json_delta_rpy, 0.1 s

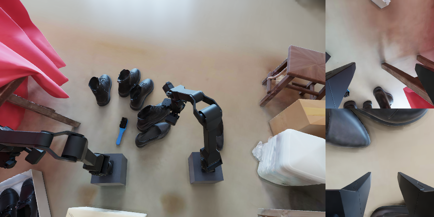R 300 -120 125, 1 -9 -100, 88 -48 5, 38. L 68 540 326, 19 17 -97, 50 83 25, 86. Camera -154 -18 1085, 46 -2 -89, -2 -100 1

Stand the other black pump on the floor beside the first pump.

{"right": {"position": {"x": -16.0, "y": 26.5, "z": -2.6}, "rotation": {"roll": -0.1, "pitch": 0.7, "yaw": 8.8}, "grip": 0.46}}
